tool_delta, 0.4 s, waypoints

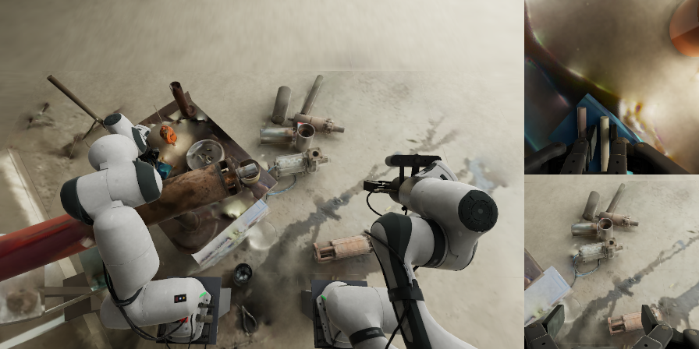R 364 712 287, 1 86 50, 100 1 -3, 89. L -574 1086 562, 0 100 0, 92 0 39, 21. Camera 1121, -1 91 41, 100 2 0

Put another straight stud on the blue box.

L496503497500500501499
